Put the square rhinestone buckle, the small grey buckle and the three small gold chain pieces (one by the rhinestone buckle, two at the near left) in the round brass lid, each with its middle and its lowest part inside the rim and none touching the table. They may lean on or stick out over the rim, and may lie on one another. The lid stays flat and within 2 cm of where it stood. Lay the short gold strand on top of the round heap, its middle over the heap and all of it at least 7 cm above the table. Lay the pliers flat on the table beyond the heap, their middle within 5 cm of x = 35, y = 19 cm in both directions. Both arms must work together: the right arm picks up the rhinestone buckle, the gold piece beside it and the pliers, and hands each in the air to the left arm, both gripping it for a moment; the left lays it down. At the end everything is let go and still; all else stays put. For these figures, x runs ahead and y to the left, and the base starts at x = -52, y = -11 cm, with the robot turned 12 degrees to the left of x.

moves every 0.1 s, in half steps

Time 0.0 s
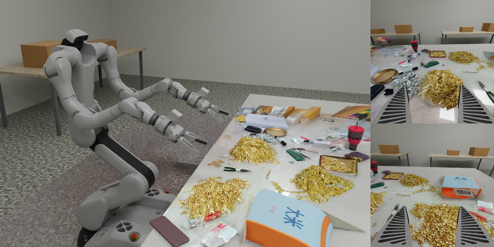C520 R518664618585542468466499406119e374646679 L556666730586542470466502406119e412646791 E500533

R487502498498494507500 L492500507501500504500 E500502
R472504497495490517500 L483498512503502508500
R456506494492484526494 L475496519506502511493
R445504494489478529494 L470492523506502511493
R427506485487470536491 L463490528507504514490
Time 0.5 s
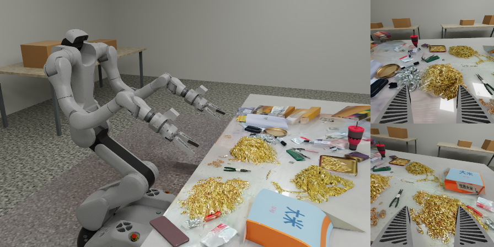C520 R508666619580556479482489402112e373644666 L550666734581551471465503406110e413645793 E500533

R415508481487464543494 L458492532506504517494
R402504467485458543490 L454488537508504518490
R396502462485452543493 L449492541506506511493
R432496456488472525500 L469490526507502514500
R440486449489470518494 L457500536511502526491e580388652
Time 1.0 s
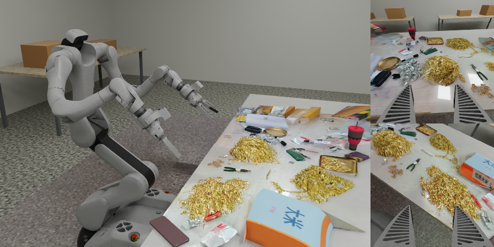C520 R487670618562579500523482404098e365628632 L540664739575558469460502408096e416642803 E500533

R420506483493450528494 L440494559517500536491e595356658
R408496454488442527491 L414488593520500544487e593312684
R415486451486438520494 L389486619523500553492e586230718
R422488451486436513492 L370484649525498559487e573174722
R426496458487434511495e475444471 L354492690528492569491e551156707
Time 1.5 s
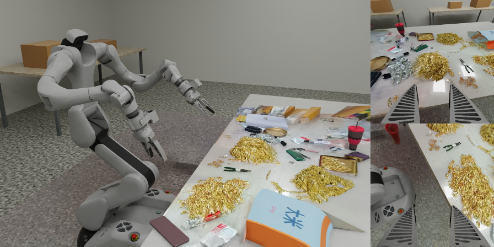C520 R465674613537591521573486433084e355610617 L533661733566565463450502413073e427623820 E500533

R431500460485432505494e484454478 L344506732531482578487e525154682
R443486456485430499500 L339510761533474582492e501166654
R443496458482430498495 L342506783533464582489e477188629
R453490457481432494500 L355494790529456577493e456222604
R465482455480432490495 L375474774524450568489e442264582
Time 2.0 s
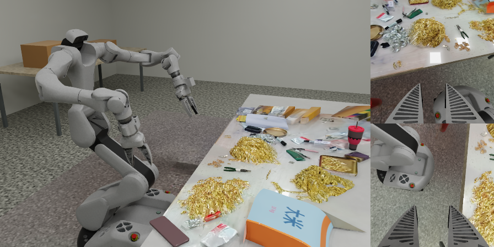C520 R448677604520595525598482490075e353600613 L508666754537590476447499415053e433584837 E500533

R472482455479432488500 L396452731515450554493e437310562
R473486459479432488500 L410442679508454542490e438344547
R469498464480430490500 L414442642504456535494e440364536
R467502467480430492500 L414444623502458531491e442374527
R468502469483430493500e551480508 L411446616502456531495e440374517
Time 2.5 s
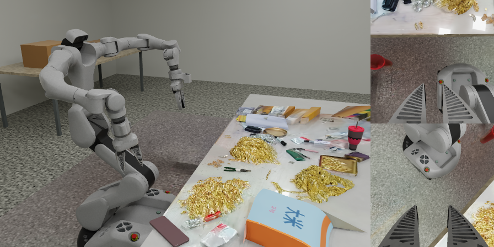C520 R438678593514597518584479550073e360596614 L491665781516598491466497406037e427559843 E500533

R470500468483430495494e543452502 L407460615504456530492e443382511
R475484464478432493494 L407472617508454529494e445394506
R495474479491454493500 L434474595505462520500e453410504
R486474473492444494500e513400494 L452502582505468513500e465440502
R473474459486426496500e497414492 L474528564505474507500e483468500
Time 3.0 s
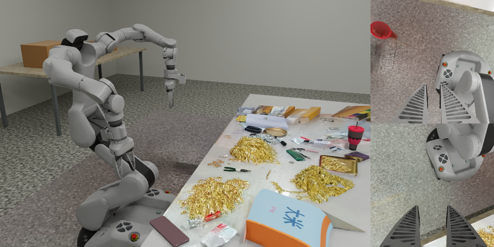C520 R434681589510599513561483578067e365585613 L474668797499600498485498401029e423546843 E500533

R455478450483410500500e478424491 L502548525502488499500
R443482446482396502500e457432487 L508570506
R441482446482386502494e445436487 L498582505
R436482450485378505494e434442487 L493580505e530518481
R436492461488378508500e435454489 L495572504e527516480
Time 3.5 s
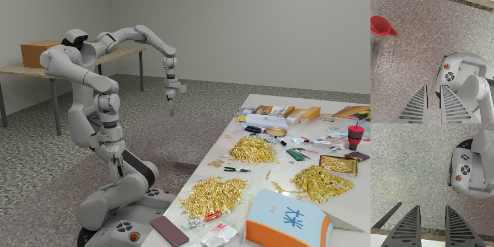C520 R427681576506600503511496599061e359576611 L475685799500600498490498401029e427549840 E500533

R437504471489382512500e440464491 L496564506
R451536487495410510500e460486495 L498554505
R478560497499444504500 L498548505
R496562499500478500500 L499538504
R494558500499494503500 L499532504
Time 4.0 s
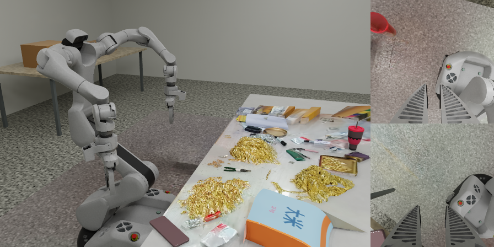C520 R419691573500600500461500592061e353574610 L474696799500600498490498400029e431553837 E500533

R496534501 L501518504
R501512502 L501508504e499510504
Le498508505
R505500502 L496504506
R505500502 L498502505
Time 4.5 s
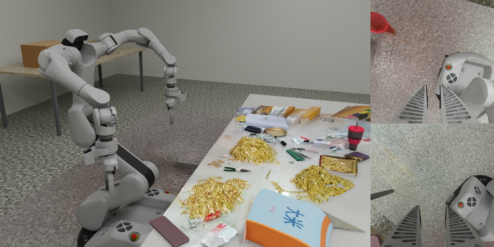C520 R418695573498600500461500592061e354576610 L475698799500600498490498400029e432554837 E500533

R504500501 L499502504
hold
hold
B505500499
B510500499
B514499500
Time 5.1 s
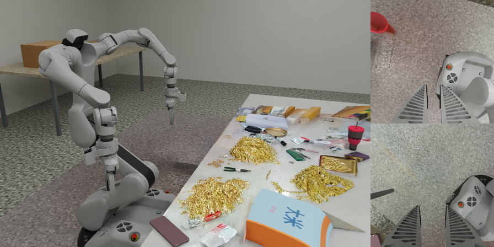C520 R420695573499600500460500592061e355576610 L475698799500600498490498400029e433554837 E500533

B518499500
B520499500
B521499500
B522499500
B522498500
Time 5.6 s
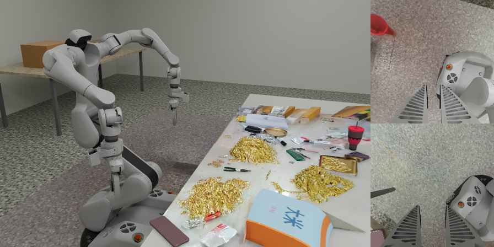C520 R425695571499600500460500592061e361576608 L480698798500600498490498400029e438554835 E500533

B522498500
B522498500
B521498500
B521498500
B521498500
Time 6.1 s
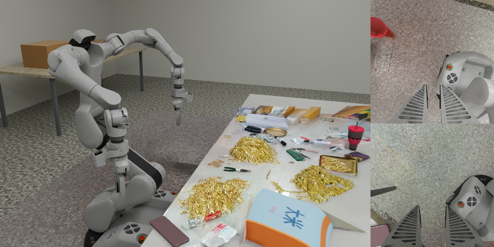C520 R431695568499600500460500592061e367576606 L486698795500600499490498400029e444554833 E500533

B521497500
B522497500
B522497500
B522497500
B522498500
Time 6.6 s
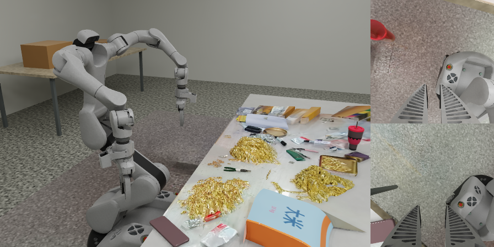C520 R437695566499600500460500592061e372576604 L492698793500600499490498400029e450554830 E500533

B521498500
B521498500
B521498500
B521497500
B522497500
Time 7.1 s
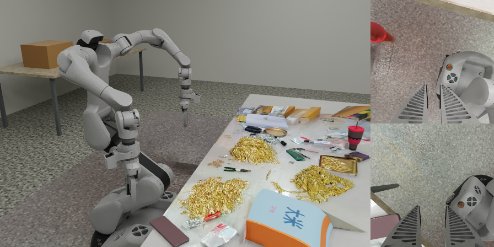C520 R443695564499600500460500592061e378576601 L498698791500600499490498400029e456554828 E500533

B522497500
B522498500
B522498500
B522498500
B521498500
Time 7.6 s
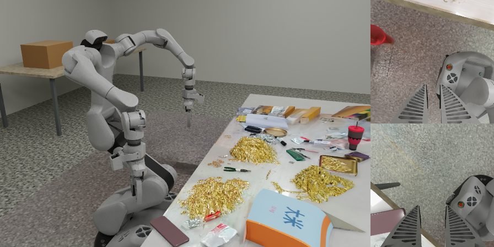C520 R449695561499600500460500592061e384576599 L504698788500600499490498400029e462554826 E500533

B521497500
B521497500
B521497500
B522497500
B522498500
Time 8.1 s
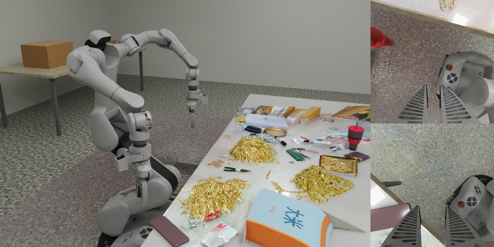C520 R455695559499600500460500592061e390576597 L510698786500600499490498400029e467554823 E500533

B522498500
B522498500
B522498500
B521497500
B521497500
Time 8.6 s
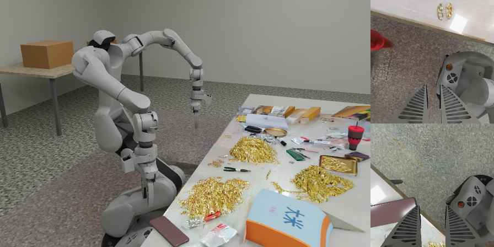C520 R461695557499600500460500592061e396576594 L516698784500600499490499400029e474554821 E500533

B521497500
B521498500
B522498500
B522498500
B522498500
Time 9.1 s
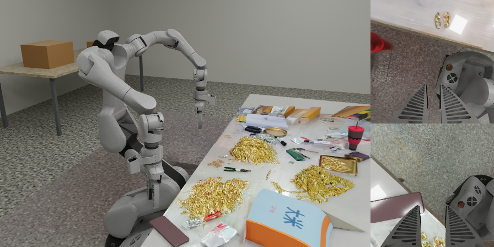C520 R466695555499600500460500592061e402576592 L522698781500600499490499400029e479554819 E500533

B522497500
B522497500
B521497500
B521497500
B521498500
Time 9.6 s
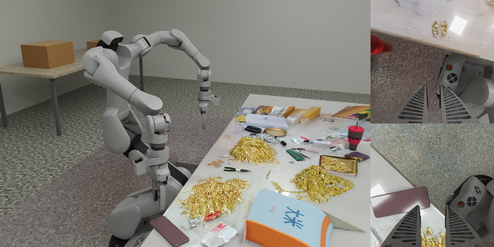C520 R472695552499600500460500592061e408576590 L528698779500600499490499400029e485554816 E500533

B521498500
B522498500
B522498500
B522497500
B522497500
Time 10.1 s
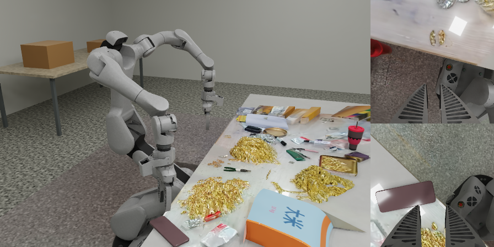C520 R478695550499600500460500592061e414576587 L534698777500600499490499400029e491554814 E500533

B522497500
B521497500
B521498500
B521498500
B521498500
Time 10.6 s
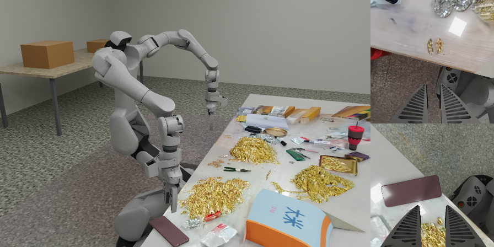C520 R484695547499600500460500592061e420576585 L540698774500600499490499400029e497554812 E500533

B522498500
B522497500
B522497500
B522497500
B522497500
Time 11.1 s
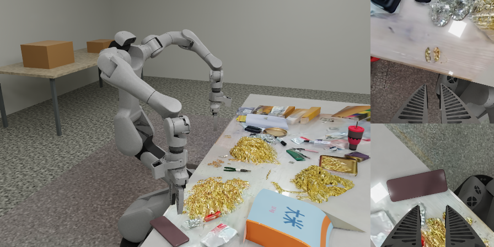C520 R490695545499600500460500592061e426576583 L546698772500600499490499400029e503554809 E500533

B521498500
B521498500
B521498500
B521498500
B522497500
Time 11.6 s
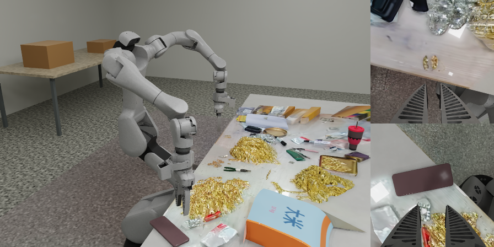C520 R496695543499600500460500592061e431576580 L551698770500600499490499400029e509554807 E500533

B522497500
B522497500
B522497500
B522498500
B521498500
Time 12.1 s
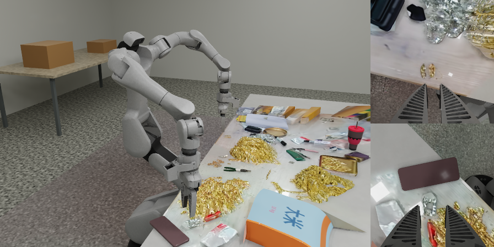C520 R502695540499600500460500592061e437576578 L557698767500600499490499400029e515554805 E500533

B521498500
B521498500
B516498500
B512498500
B507498500
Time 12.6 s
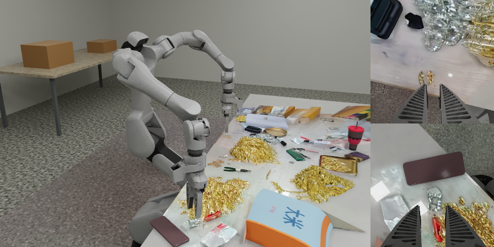C520 R507695539499600500460500592061e442576576 L562698766500600499490499400029e520554803 E500533

hold
hold
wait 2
L501504502500498500495
L503510503500498500495
L506512504
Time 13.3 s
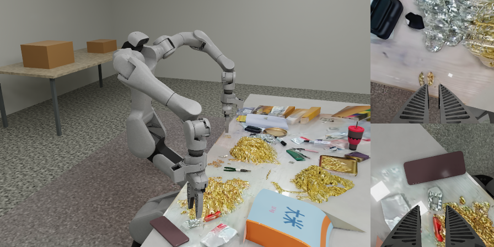C520 R507695538499600500460500592061e443576576 L563699766499600499491499400024e521555802 E500533

L507512502
L507512502
L507512502
L507512502
L507512502
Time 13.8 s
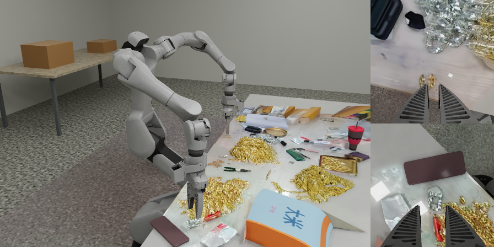C520 R507695538499600500460500592061e443576576 L564702767499600499491499400024e522556801 E500533

L505512502
L507512502500498500500
L507508502
L504508501e501510502
L504510499e501512502
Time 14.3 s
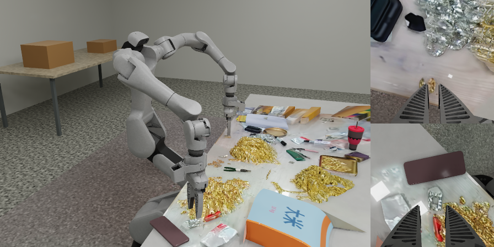C520 R507695538499600500460500592061e443576576 L566704767500600498492498400024e524557800 E500533

L498512505
L497510503
L500508500
L502506499
L504504499
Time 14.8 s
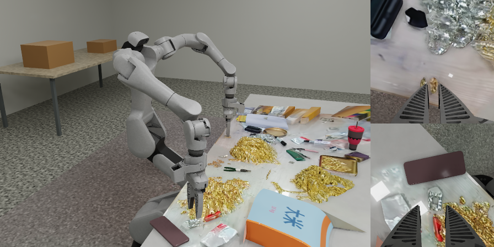C520 R507695538499600500460500592061e443576576 L565706768499600499492499400024e524558799 E500533

L503504497
L503502497
L503502497
L503502497
L504502499
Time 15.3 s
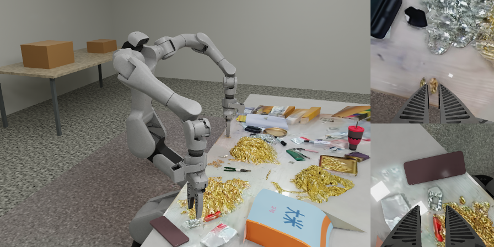C520 R507695538499600500460500592061e443576576 L565707768499600499492499400024e524559799 E500533

L504502499
L504502499
L503502497
L505502496
L503502497
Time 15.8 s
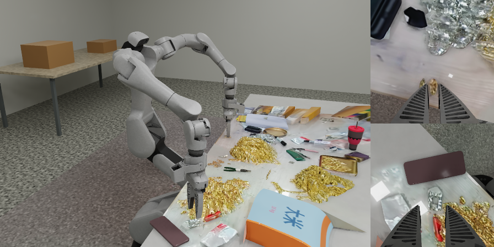C520 R507695538499600500460500592061e443576576 L565707768499600499492499400024e525559799 E500533

L502504499
hold
L500502500
L500502500
hold
L500504500
hold
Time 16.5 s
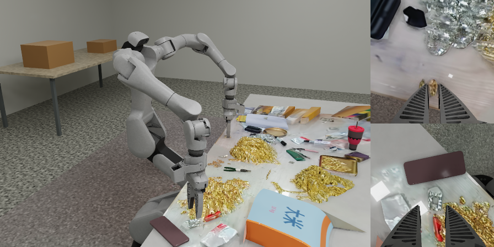C520 R507695538499600500460500592061e443576576 L565708767499600499492499400024e525559798 E500533

hold
L500502500
L500504500
L500504500
hold
L500502500
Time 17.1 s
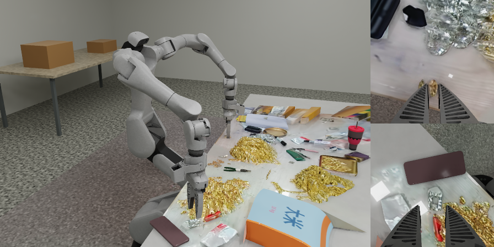C520 R507695538499600500460500592061e443576576 L565709767499600499492499400024e525559798 E500533

L500504500
L500500500
hold
L500498500
L498496501
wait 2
L497500503
L495500504
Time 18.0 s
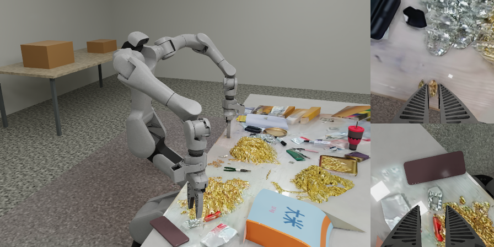C520 R507695538499600500460500592061e443576576 L566709768500600498492498400024e525559798 E500533

L496500501
L498500501
L498502501
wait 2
L500504500
L500504500
hold
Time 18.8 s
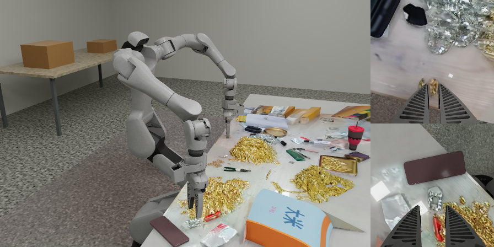C520 R507695538499600500460500592061e443576576 L565709768499600499492499400024e525560799 E500533

L502502499500500500495
L502502499500500500495
L504500499500500500495
L502500499500500500495
L501500497500500500495
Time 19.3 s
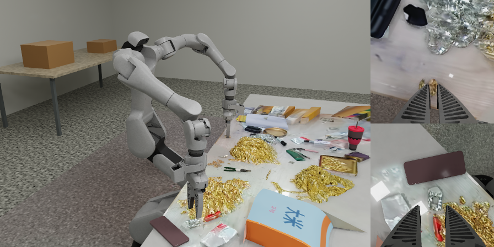C520 R507695538499600500460500592061e443576576 L565709768499600499492499400018e525560798 E500533

L501500497500500500495
L501500497500500500495
L501500497500498500495
L501500497499498498508
hold
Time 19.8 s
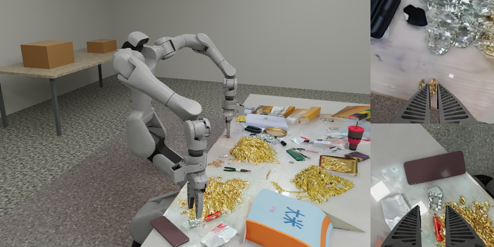C520 R507695538499600500460500592061e443576576 L565709768500600499492499400017e525559798 E500533

hold
hold
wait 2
L507488502
L512474504
L531460510501500496500
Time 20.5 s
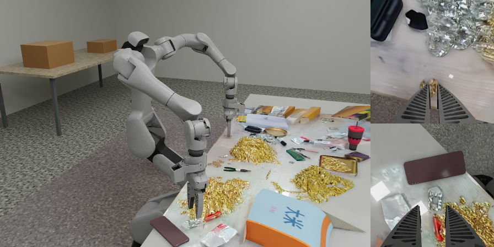C520 R507695538499600500460500592061e443576576 L567706768500600499492499400017e524558799 E500533

L548454515501500491500
L567458521502500489500
L579464526504500486500
L585478526503500484500
L585488526504500486500
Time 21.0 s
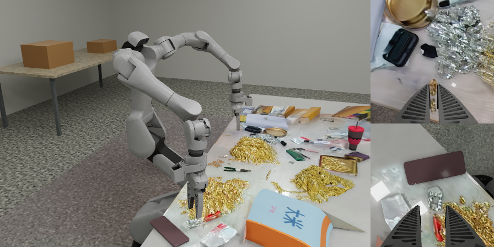C520 R507695538499600500460500592061e443576576 L584698774511599501492502400017e524555798 E500533

L583494526504500486500
L581496527504500486500
L581496527504500486500
L582496529504500486500
L582498529504500486500
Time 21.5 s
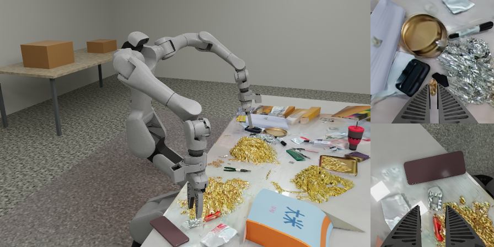C520 R507695538499600500460500592061e443576576 L605697780524597503492505400017e529557792 E500533

L582498529504500486500
L583498526506500485500
L581500527506500485500
L581510525504500486500e522536471
L579518526504500486500e523546469
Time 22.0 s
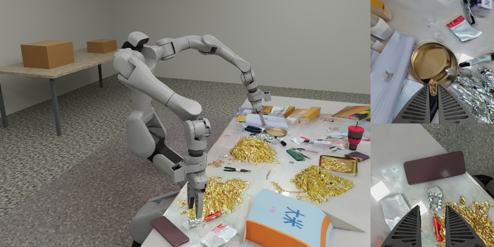C520 R507695538499600500460500592061e443576576 L627696786537593506494509401017e534562785 E500533

L557538529503500490500
L548546523504500492500
L534542514
L519538506
L507522502502500499514
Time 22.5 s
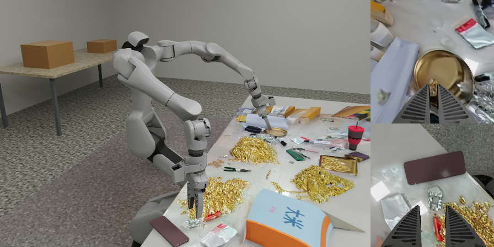C520 R507695538499600500460500592061e443576576 L636705790541591508494511401020e538573776 E500533

L499510498500500500507e499508503
L499502496
L494506508
L494504508
L497502503
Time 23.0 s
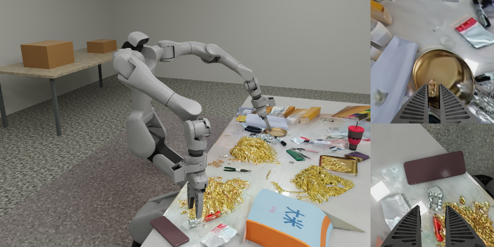C520 R507695538499600500460500592061e443576576 L636705790541591507494511401025e538573777 E500533

hold
hold
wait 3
L500482500
L498464501
L490442497
